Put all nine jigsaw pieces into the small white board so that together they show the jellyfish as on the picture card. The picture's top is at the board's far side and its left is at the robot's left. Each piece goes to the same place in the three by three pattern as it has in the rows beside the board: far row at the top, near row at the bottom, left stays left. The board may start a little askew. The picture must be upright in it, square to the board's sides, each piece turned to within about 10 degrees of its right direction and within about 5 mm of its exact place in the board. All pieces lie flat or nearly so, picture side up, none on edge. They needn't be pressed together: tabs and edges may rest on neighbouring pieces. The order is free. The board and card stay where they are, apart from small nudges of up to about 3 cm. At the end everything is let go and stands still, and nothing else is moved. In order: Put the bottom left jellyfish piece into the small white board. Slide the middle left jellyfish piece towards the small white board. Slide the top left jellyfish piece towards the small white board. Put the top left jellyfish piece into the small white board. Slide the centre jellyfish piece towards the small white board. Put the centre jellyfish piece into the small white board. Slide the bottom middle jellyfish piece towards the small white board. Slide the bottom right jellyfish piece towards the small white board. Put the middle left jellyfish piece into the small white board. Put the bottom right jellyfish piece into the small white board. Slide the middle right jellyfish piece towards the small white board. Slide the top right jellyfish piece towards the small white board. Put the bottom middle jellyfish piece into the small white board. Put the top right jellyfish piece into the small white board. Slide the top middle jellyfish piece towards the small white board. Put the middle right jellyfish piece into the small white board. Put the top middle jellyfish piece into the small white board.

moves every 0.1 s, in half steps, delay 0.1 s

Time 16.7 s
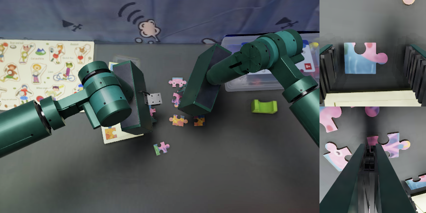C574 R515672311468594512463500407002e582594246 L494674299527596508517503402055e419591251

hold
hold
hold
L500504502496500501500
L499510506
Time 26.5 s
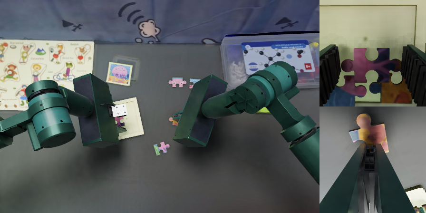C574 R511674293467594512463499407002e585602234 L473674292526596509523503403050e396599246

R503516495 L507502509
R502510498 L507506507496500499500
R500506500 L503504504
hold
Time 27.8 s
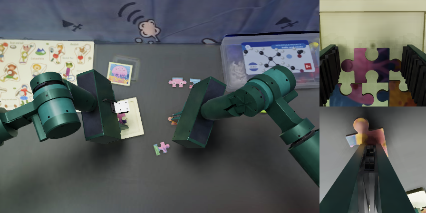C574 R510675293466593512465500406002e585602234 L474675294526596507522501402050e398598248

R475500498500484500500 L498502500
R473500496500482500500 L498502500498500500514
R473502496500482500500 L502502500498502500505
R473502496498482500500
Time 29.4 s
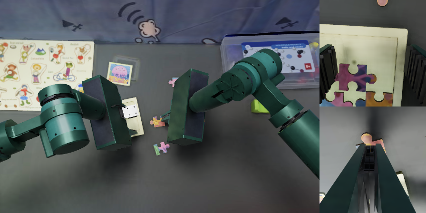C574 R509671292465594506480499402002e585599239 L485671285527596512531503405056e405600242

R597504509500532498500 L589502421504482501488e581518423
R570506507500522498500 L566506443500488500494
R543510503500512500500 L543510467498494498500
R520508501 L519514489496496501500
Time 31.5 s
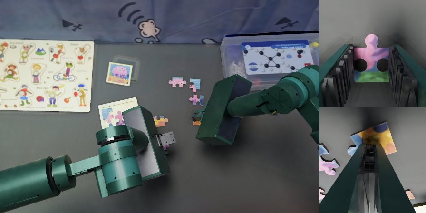C574 R524675294466593514464501407002e596605232 L502677274526596508531500405029e420600237

R482506473498492498500 L496478501
R481506469498492500500 L492462503
R481506469498492500500 L466472517500502500506
R483506468498492498500 L442488529502504500500
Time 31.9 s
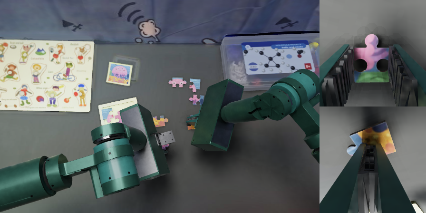C574 R520675290465593512470501405002e595605231 L499671275527596507530499405029e415600238

R481504469498492498500 L404498545502506502500
R481506469498492498500e483504482 L381500557502508502500
R483506468500494498500e483504482 L380504559502508502500
R483506468498494498500 L393502551502508502500
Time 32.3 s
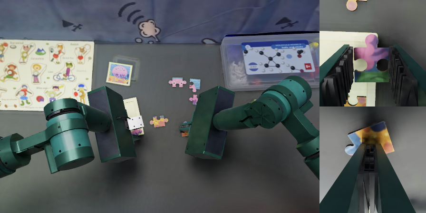C574 R515675284465593510475501403002e592605229 L477671286526596508524501403029e400601242

R481506469498492498500 L425506536e453502497
R482504473498492498500 L453512524e478506489
R488504476498494498500 L481514507
R493504483 L494514501
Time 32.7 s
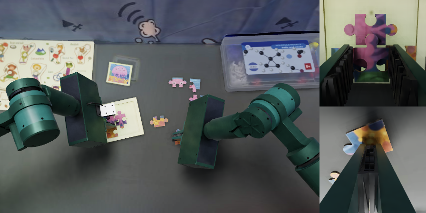C574 R510675279464593508480500402002e590605227 L466673291526596508523502403029e392602243

R498504490 L500508500
R501504494
R503504495
R503504493
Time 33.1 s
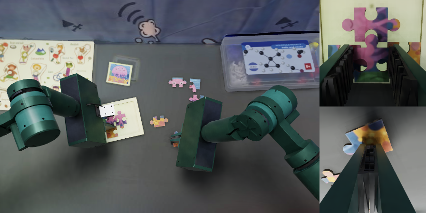C574 R510675279464593508480500402002e589605227 L466674291526596508523502403029e392602243

R503504495
R503504495
R503504493
R503504493
R503492495 L502502502
R503482495 L505504503498502500500
R507476509 L505504503
R512472524500502500500 L505502505498500498500
R524484553502508500500 L503502504498500498514
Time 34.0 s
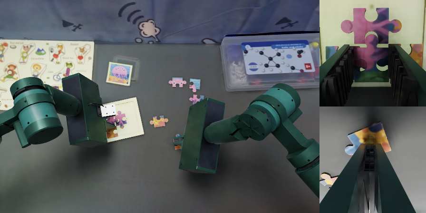C574 R512672278466594506480499402002e590605229 L467675292526596507522501402029e393601243

R534496578502512500500 L500502502498500500505
R546500598500514500500
R549498610500516500500
R546498602500516500500e488478542 L500492500
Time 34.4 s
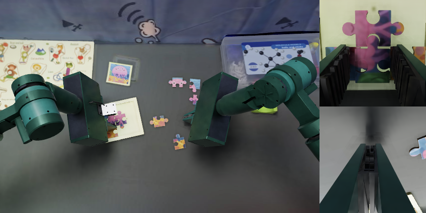C574 R521672298467594510470499405002e591602237 L467675292526596506522500402034e393601244

R540498591500512500500e484478537 L500484500
R526500561500508500500 L516482496
R514498536500506502500 L531482491
R506500515 L570488479504502499500
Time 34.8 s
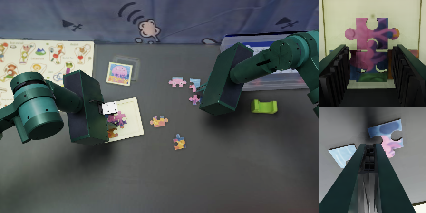C574 R527671312467594512464500407002e590598244 L470672291527596506522500402034e397601244

R503502504 L598496468
L625498458504504499500e607498473
L641498456506504499500e619488471
L635496457506504499520
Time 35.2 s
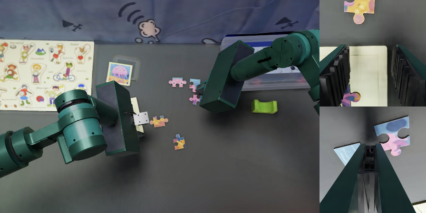C574 R527671313467594512463499407002e590598244 L494672283526596509520503402034e414599241

L615496462504504499520
L581502477500502500512
L553508490
L524510500496500499500e520476521
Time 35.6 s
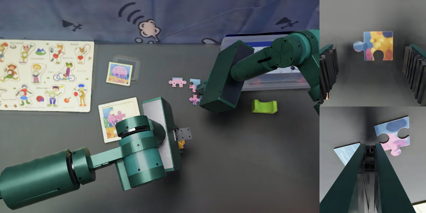C574 R527671313467594512463499407002e590598244 L512673278526596509518504402054e429594239

L511510504e506480527
L501506506
hold
hold
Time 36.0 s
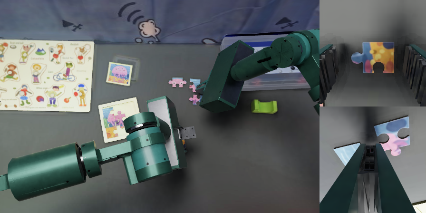C574 R527671313467594512463499407002e590598244 L513674278527596508518503402054e431591242

hold
L502506500496498501500
L504510499
L504510499496498501500
L504510499
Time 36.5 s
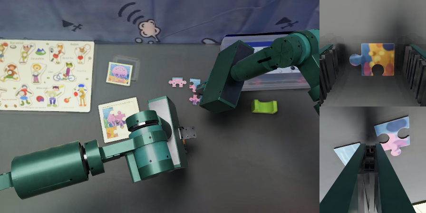C574 R527671313467594512463499407002e590598244 L514676278526596506519500402054e432590242

L504508501498500498495
L500506500498500500495e498492514
L500504500500500500483e498492514
L500504502500500500484
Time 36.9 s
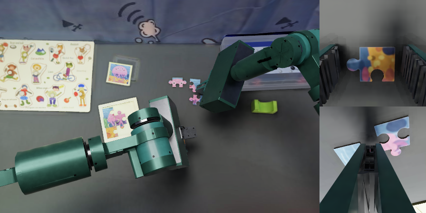C574 R527671313467594512463499407002e590598244 L514676279527596505519500402043e433589244

L498500500500500500492
L500494500
R498498500 L496478501
L494462501
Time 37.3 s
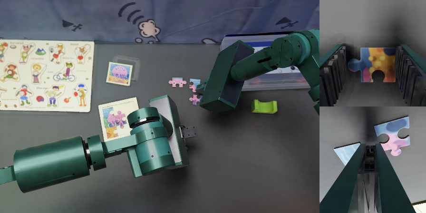C574 R527671313467594512463499407002e590598244 L514674279527596505519499402040e431589245

R494498489 L469474509500500500506
R487498480 L446490517
R484502474 L411500526502496502500
R482506474 L392500533
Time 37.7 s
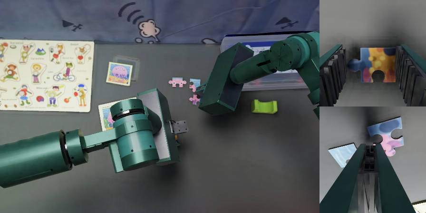C574 R526671310467594512463499407002e589599243 L504670282528596506520500402040e421593246

R489506483 L390506533502496502500
R497506494 L401504530e425528487
L432508519e453522483
L459514510502498502500
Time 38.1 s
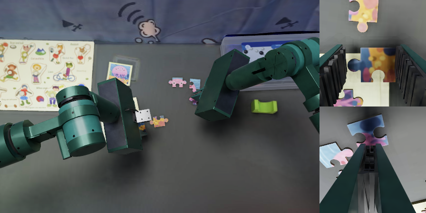C574 R525672308467594512463499407002e589600241 L484671289526596508522502403040e406598246

L483514505
L494514501
L500508500
hold
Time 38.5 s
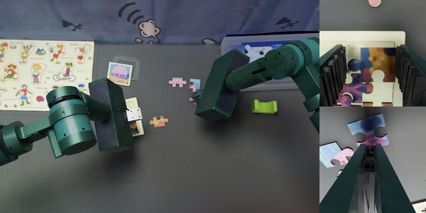C574 R525672308467594512463499407002e589600241 L482674289526596509523502403040e404599245

hold
hold
R499504504 L502502502498500498500
R495506507 L505504503
R493512509 L505504503496500501500
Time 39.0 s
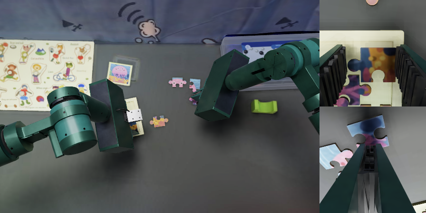C574 R524674308467594512463499407002e588599241 L482675288527596507522501403040e404599245

R493518509 L505502505
R497516505 L505500503498498500514
R500510502 L502502502500498500505
R499506494500498498500
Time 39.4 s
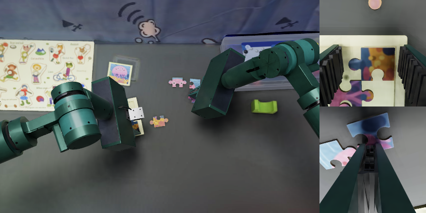C574 R523675310466593513463499407002e587598243 L483675289526596506523500403048e406598246

R494506489
R489508481500494500500 L500492500
R485508472500490500500 L500484500
R485508466498490498500 L500482500
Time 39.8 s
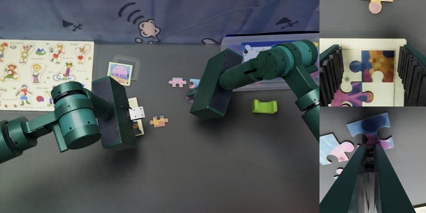C574 R520675309466593514466502406002e586598242 L484673289527596506523500403045e406598246

R486506464498490498500 L500482500
R487506466498490498500 L500490500
R486506464498492498500
R484506464498492498500
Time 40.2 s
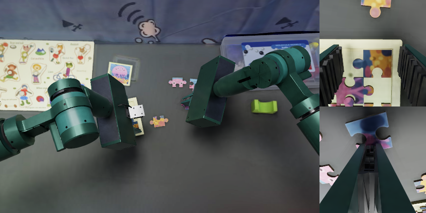C574 R517675303465593511473502404002e586599240 L484671290527596507523500403045e405598246

R486508464498490498500
R487506466498490498500
R486506464498490500500
R486506464498490498500e491506479
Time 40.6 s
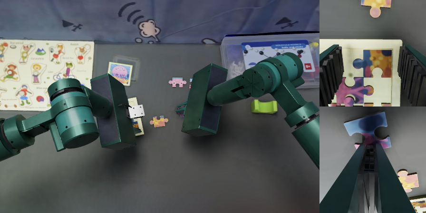C574 R513675297464593509480502402002e584600237 L484671290527596507523500403045e405598247

R486506464498490498500e489506481 Le493496509
R486506464498490498500 Le493496509
R484506462498492498500
R486506464498492498500
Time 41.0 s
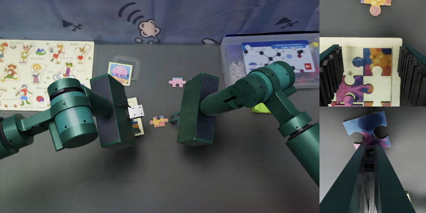C574 R509675291464593507486502401002e582601234 L483671289526596506523500403045e405598247

R486506464498490498500
R487504466498490498500
R487504466498490500500
R492506473498492500500
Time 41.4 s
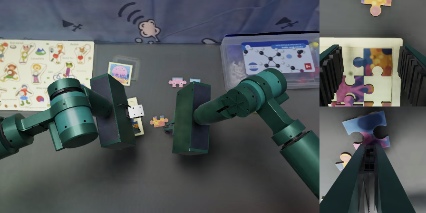C574 R505675285463593504493501400002e581602232 L483671290526596506523500403045e405598247

R495506481
R498492488
R503480491
R509474509500502498500 L512500500500502500500
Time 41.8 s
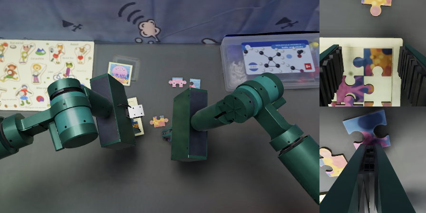C574 R505675281465594501495499400002e582602232 L483671290526596506523500403045e406597248

R512472526500508500500 L527500502502506500500
R524484561501516504500 L555498504506510499500
R536494588501524504500e513490534 L576498504508512501500
R550498612501532504500 L565502504506510499500
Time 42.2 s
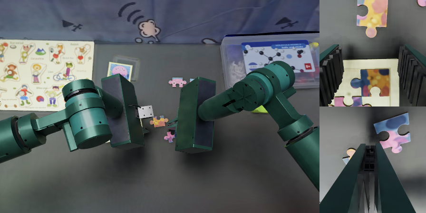C574 R510671292464593505484499401002e583600236 L493672290526596508518503402045e412595249

R552498625503534506500 L546508507502506500500
R548498616503532506500 L523512506496502501500
R544498600503528506500 L513508504
R529498568503518504500 L503504504
